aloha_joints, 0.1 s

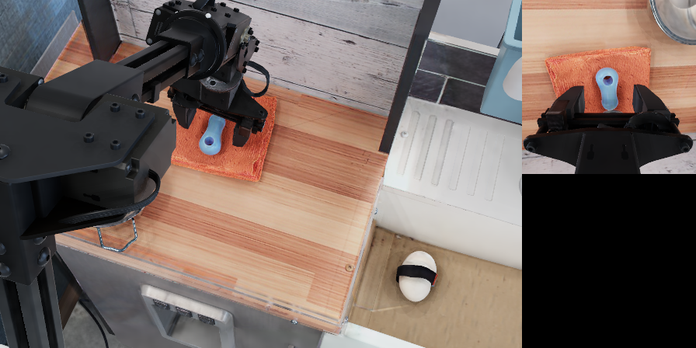R joints 2 20 15 11 50 -5, 342 36 38, 3 13 -99, 0 99 13, 48. Camera 16 -131 608, 44 16 -88, 34 -94 0
[0.038, 0.355, 0.268, 0.197, 0.876, -0.083, 0.97]

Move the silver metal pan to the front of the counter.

[0.131, 0.267, 0.284, 0.144, 0.953, -0.101, 1.00]
